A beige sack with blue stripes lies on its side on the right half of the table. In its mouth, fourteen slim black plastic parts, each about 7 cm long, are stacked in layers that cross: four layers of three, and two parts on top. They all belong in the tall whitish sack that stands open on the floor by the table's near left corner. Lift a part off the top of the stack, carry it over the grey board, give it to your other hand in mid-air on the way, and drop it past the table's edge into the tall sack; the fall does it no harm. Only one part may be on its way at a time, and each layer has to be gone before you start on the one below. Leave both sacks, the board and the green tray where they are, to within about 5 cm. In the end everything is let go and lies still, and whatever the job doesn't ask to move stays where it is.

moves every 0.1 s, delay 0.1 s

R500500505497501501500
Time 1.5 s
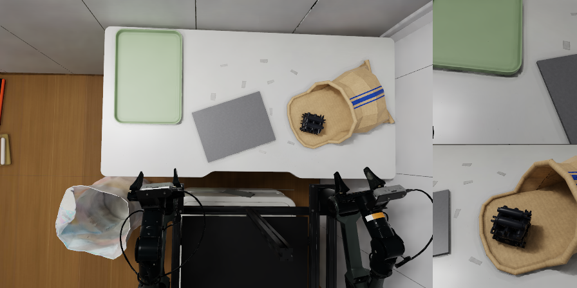C586 R619710235484549586599510512100 L469711237501561579599488508100

R500500510493502501500
R499502521487504502500
R499501530483505502500
R498503536482506501500
R497505539482507501500
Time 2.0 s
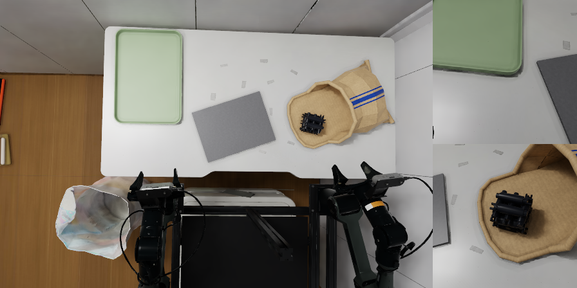C586 R619713242486566574599515505100 L469711237501561579599488508100

R496510539482507499500
R496513539483507499500
R495517537485507498500
R494519536486507498500
R494523534486506498500
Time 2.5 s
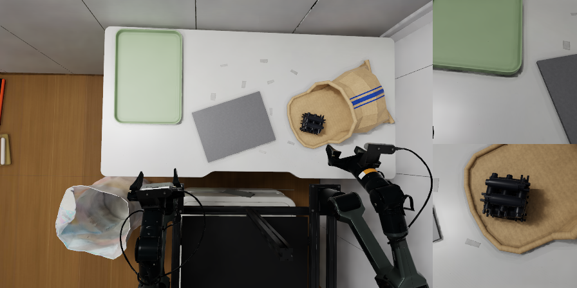C586 R617720255492583555599514494100 L469711237501561579599488508100

R494525532487506498500
R494527529488505497500
R494529528488505497500
R493531525489504496500
R494530522490504497500
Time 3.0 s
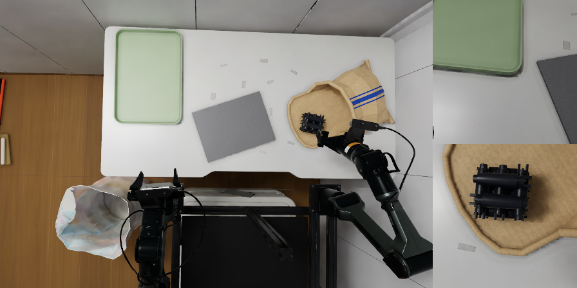C586 R614735266499594533598507482100 L469711237501561579599488508100

R496521517493503497500
R497517514495502498500
R497516512496502498500
R497516511496502498500
R498514510497501498500
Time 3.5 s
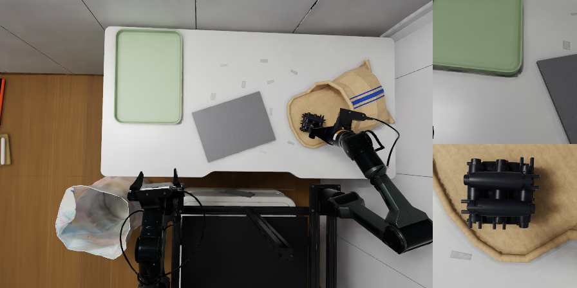C586 R612744269503597523598502479100 L469711237501561579599488508100

R499511509498501498500
R499506508
R499505507499500499500
R499505507
R499507507499501499500
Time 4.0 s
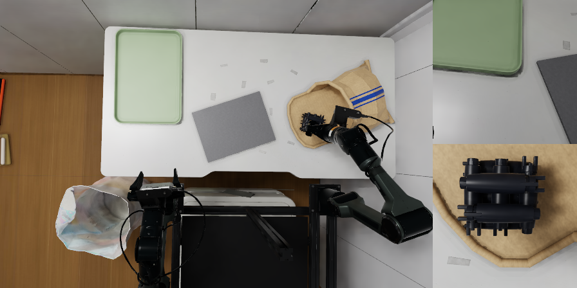C586 R612747271504598520598500478100 L469711237501561579599488508100

R499508507498501499500
R499507507
R499503506
R499501505
R500500505
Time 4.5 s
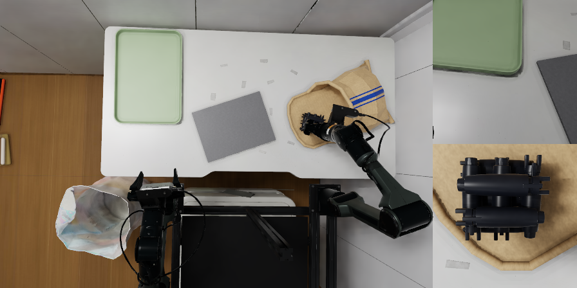C586 R612750271505598517597499477100 L469711237501561579599488508100

R500500505
R500500505
R500500505
R500500504
R501500503
hold
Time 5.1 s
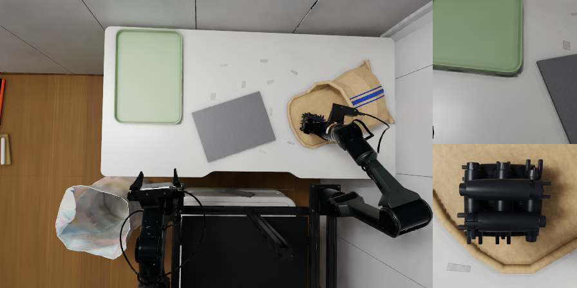C586 R611750272505598518597499477100 L469711237501561579599488508100

hold
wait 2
R500505503
R500509505
R500515507
R501517507
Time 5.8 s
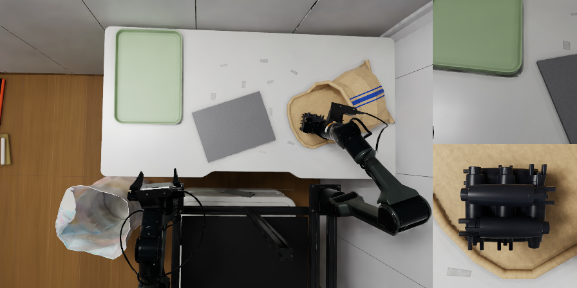C586 R611752273505598518598499478100 L469711237501561579599488508100

R502516505
R503515502
R503513500
R503511498
R504510496
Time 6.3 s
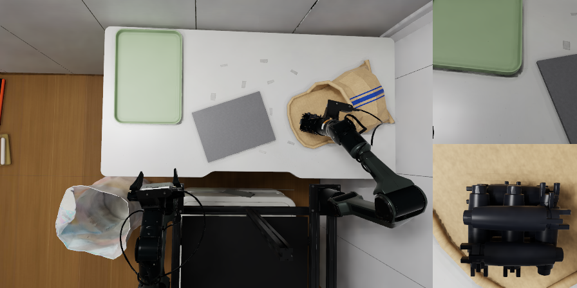C586 R611757277505598519598499478100 L469711237501561579599488508100

R504511496
R504512496
R504511496
R504508495
R504506494
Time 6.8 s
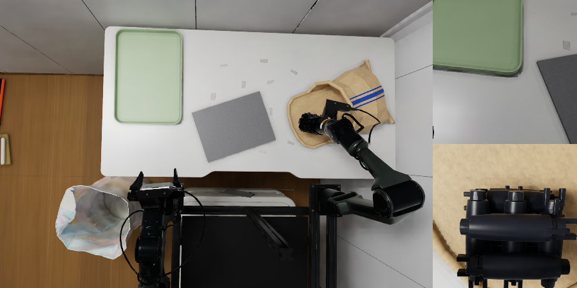C586 R611760278505598519598499478100 L469711237501561579599488508100

R504504494
R504504494
R504504494
R503504494
R503503495
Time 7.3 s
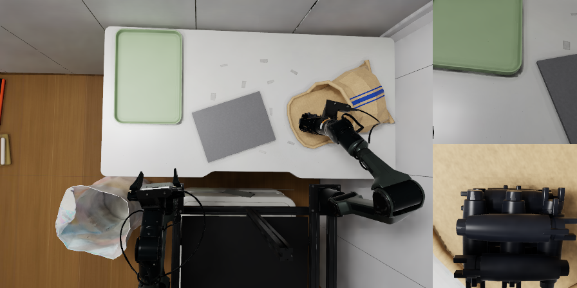C586 R611760277505598519598499478100 L469711237501561579599488508100

R502502497
hold
hold
hold
hold
R499500500500499500460 L502500501499501500460
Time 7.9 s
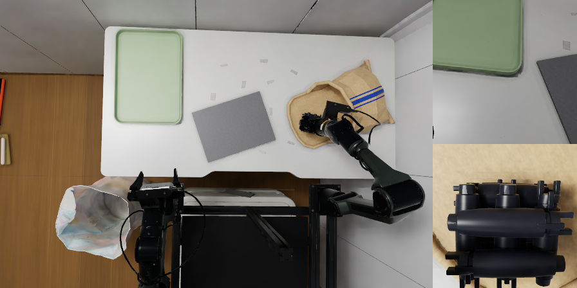C586 R612761276505598518597499477100 L469711237501561579599488508100

R499500500500500500460 L503500502499501499460
R500500500500500500460 L507500504498502498460
R500500500500500500460 L510500506497504497478
R500500500500500500460 L515500509496506496492
R500500500500500500460 L517499511495506495500
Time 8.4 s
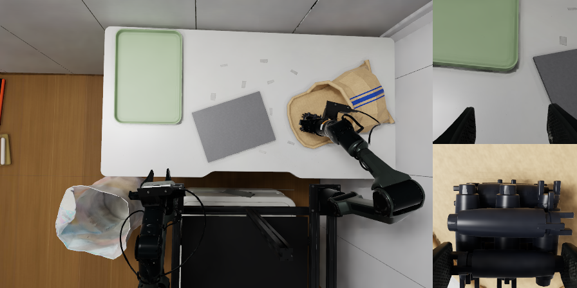C586 R612761276505598518597499477071 L470712237503564577599487507046

R500493500 L520498512495507494500
R500486500 L520497512495507494500
R495474500 L521496513496507493500
R490462501 L521496513496507493500
R478462501499502504490 L521496513496506493500
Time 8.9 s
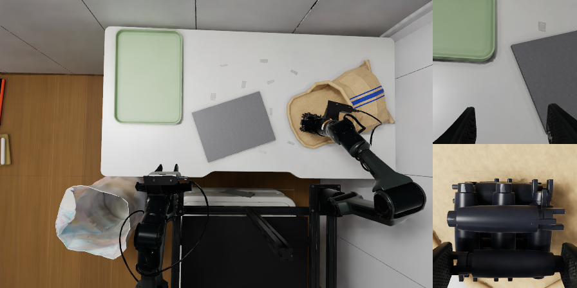C586 R612756276507598518597498477071 L478713241515571569598479499045

R468467499497504506490 L520496513496506493500
R460476497494506510490 L520496513496505492500
R457481496492508512490 L519496514495505492500
R455486495490510514490 L520497514495504492500
R454490495489510514490 L520497514495504491500
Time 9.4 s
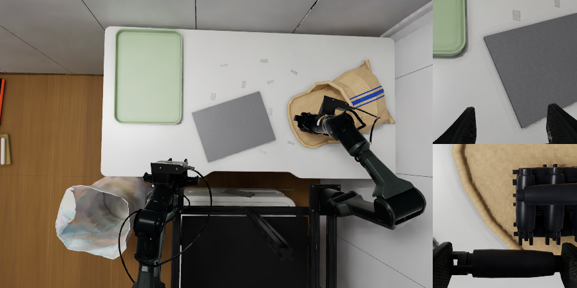C586 R599747277498599512596506472071 L485714245526574562596472494045

R453491495488510514490 L520497514495503491500
R453491495488510514490 L520497514495503491500
R453490494488510514490 L519498515495502491500
R453489494489510514490 L518498516495502491500
R452489494489510515490 L517498516496501491500
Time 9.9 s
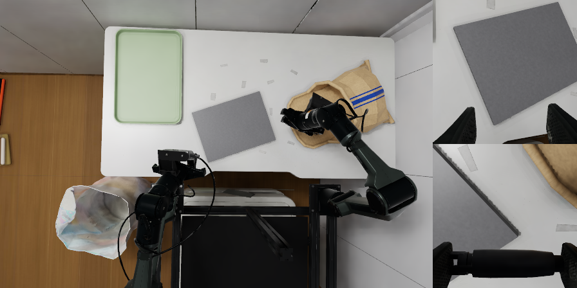C586 R582745276481598499589517457071 L492715249536577552592461493045

R452489495489510515490 L517499517496501492500
R452489495489509515490 L516500517495500492500
R452488494489509515490 L516500517495500492500
R452487494488509515490 L517500517495500492500
R451487494488509515490 L517501517495500492500
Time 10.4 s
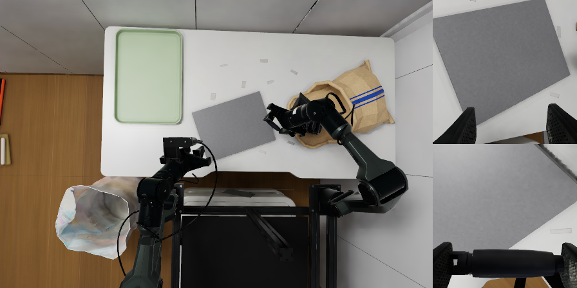C586 R564743275462592491577526442071 L498716255544578545588452497045

R451487495488509515490 L516502517495499492500
R451486495489509515490 L515503517495499492500
R452486495489509515490 L515503517495498492500
R451485496490509515490 L515504518495498492500
R451485498490510515490 L514505518495497493500
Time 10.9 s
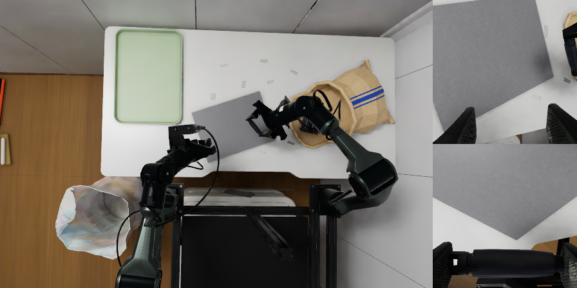C586 R546741272445582483564528429071 L504719260551577538583444503045

R451484499490510515490 L513506518495497493500
R451484499491509514490 L512506517495497493500
R454485499493507512490 L511506516496497494500
R465486499496505509490 L508504513497498496500
R471487500498503506490 L506502510498498497500
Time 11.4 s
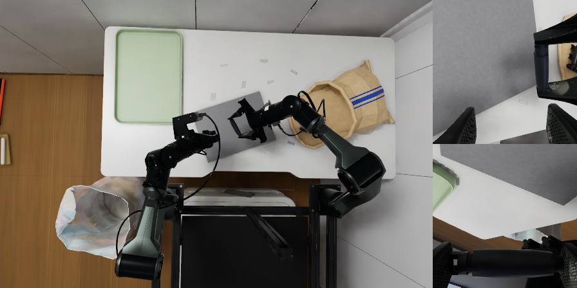C586 R528739272431570481550528418071 L508724266556576532577438513045

R474488500499502504490 L505501508499499497500
R475488501499502504490 L505501507499499497500
R478489500499501503490 L504500507
R481489499499501503490 L503500506
R483489499499501503490 L503499506500499499500
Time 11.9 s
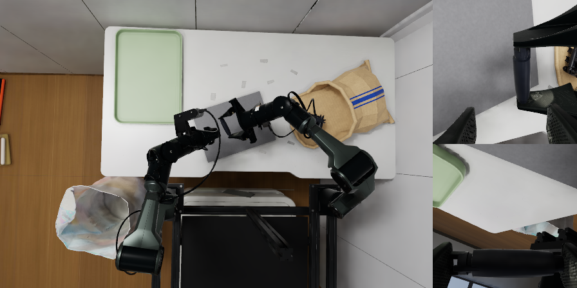C586 R520738272429568482548528417071 L510725267557576531576437515045

R485490499 L503499506
R485490500 L503499505499499498500
R485491500 L503500505
R487491500 L503499505
R491491500 L502498504
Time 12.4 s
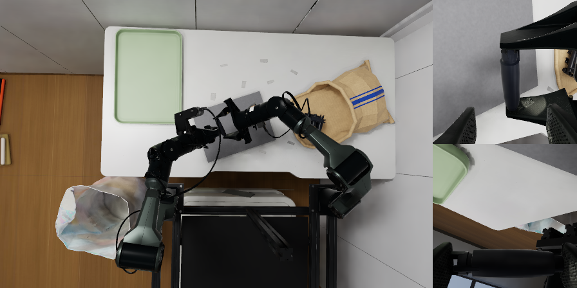C586 R517737272429568482547527416071 L510726268558576531575436516045

R493492500 L501498504
R495492500 L501498504
R495492500 L502498503
R495492500 L501498503
R495492500 L501499502
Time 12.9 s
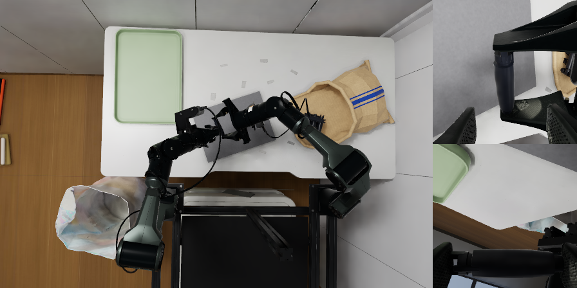C586 R516737272428568482547527416071 L511726269558575531575436516045

R496494500
R498496500
R499497499
R499498499
R499498499
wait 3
L502504502
L504509504
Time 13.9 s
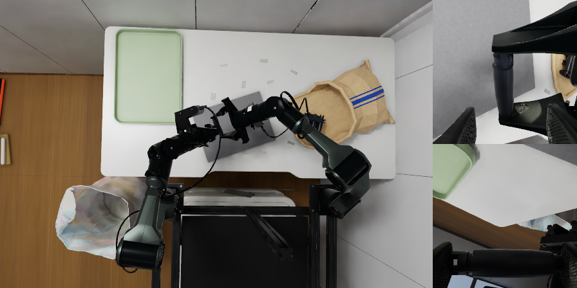C586 R515736272428567483547528416071 L511726269558575531575436516045

L507513506
L508515505
L508516503
L507515501
L506514500
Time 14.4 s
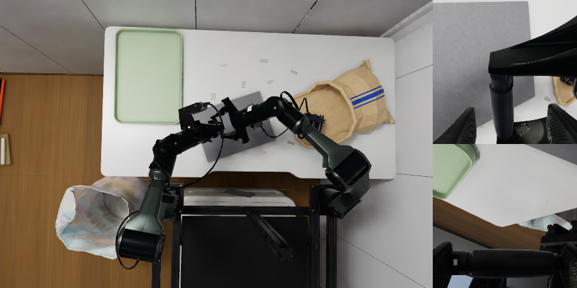C586 R515736272428567483547528416071 L514730273558575532574435516045

L504511498
L503510497
L503510497
L504511497
L504511497
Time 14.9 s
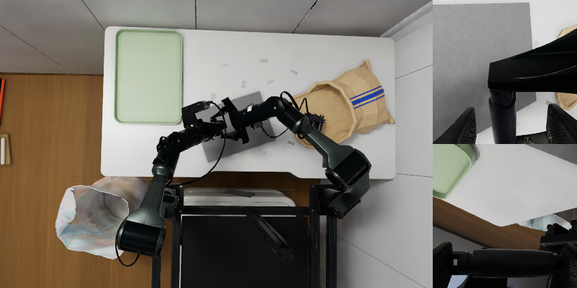C586 R515736272428567482547528416071 L516732274558574532574435516045

L502509496
L501506495
L500505495
L500505494
L500505494
L500505495
